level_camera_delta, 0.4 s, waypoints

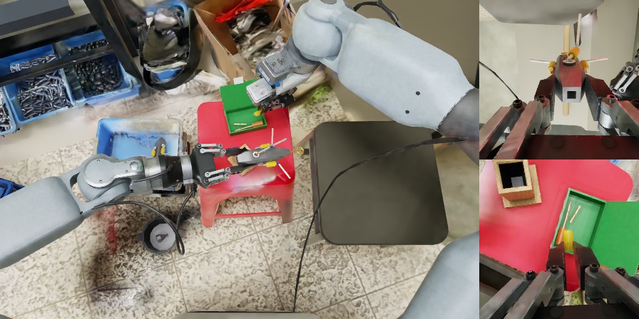R 42 776 378, -30 95 -4, -54 -13 83, 10. L 11 719 236, 95 21 22, -22 0 98, 29. Camera 1285, -1 95 31, 100 1 0

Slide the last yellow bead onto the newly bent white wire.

R575438471480502505490 L500500500500500500471
